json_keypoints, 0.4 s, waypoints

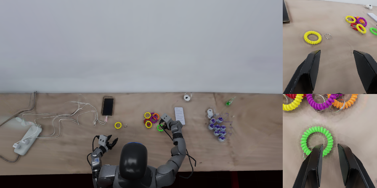R 372 -174 32, 31 40 -86, 76 -65 -3, 21. L 239 168 90, 81 -47 -35, -39 -88 28, 49. Camera -92 -14 1211, 52 2 -85, 6 -100 2
{"right": {"points": [335.0, -222.6, 135.7, 356.0, -161.1, 32.7, 387.3, -187.5, 31.5]}, "left": {"points": [141.6, 224.2, 131.4, 225.7, 137.6, 99.6, 252.3, 197.7, 80.2]}}

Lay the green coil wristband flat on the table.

{"right": {"points": [340.7, -213.3, 112.8, 362.0, -154.1, 8.7, 392.3, -179.3, 8.0]}, "left": {"points": [168.4, 207.4, 134.6, 238.9, 111.5, 107.4, 260.2, 144.0, 84.9]}}
